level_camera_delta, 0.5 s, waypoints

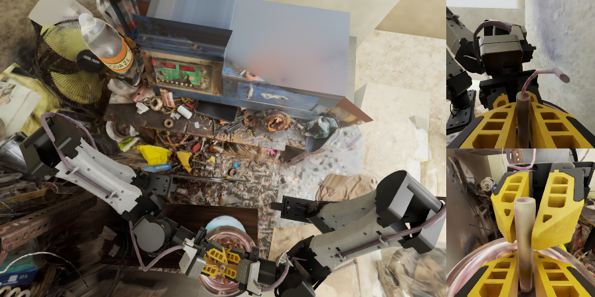R -4 613 -158, -97 14 20, 20 1 98, 12. L -8 571 -156, 87 3 -48, -48 0 -87, 12. Camera 897, -1 97 23, 100 1 0

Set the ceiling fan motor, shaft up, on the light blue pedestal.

R505499499500500500545 L493488499497502498544
